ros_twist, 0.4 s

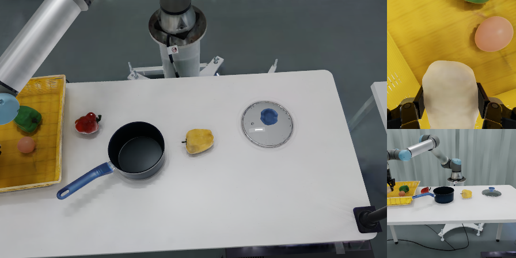R 789 -210 97, 0 1 -100, -22 97 1, 63. Camera 829 523 992, -39 -22 -90, -46 89 -2

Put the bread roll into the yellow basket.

twist: {linear: {x: 0.000, y: 0.000, z: -0.056}, angular: {x: 0.00, y: 0.00, z: 0.00}}
gripper: {position: 0.022}
